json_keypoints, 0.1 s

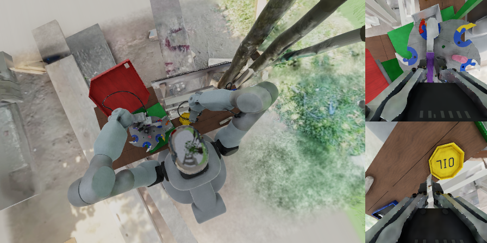R 256 -154 490, -2 -1 -100, 65 76 -2, 11. L 294 178 572, -4 -21 -98, -98 18 0, 18. Camera 51 23 1626, 17 -7 -98, -37 -93 0
{"right": {"points": [258.5, -152.8, 610.2, 246.3, -165.5, 490.5, 266.4, -141.9, 490.0]}, "left": {"points": [298.1, 202.3, 688.9, 275.1, 180.9, 571.5, 312.3, 174.3, 571.5]}}

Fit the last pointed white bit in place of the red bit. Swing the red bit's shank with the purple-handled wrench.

{"right": {"points": [252.8, -129.5, 611.1, 250.2, -139.5, 491.1, 260.4, -122.3, 491.1]}, "left": {"points": [298.2, 202.1, 689.0, 284.0, 179.2, 571.7, 303.7, 175.7, 571.7]}}
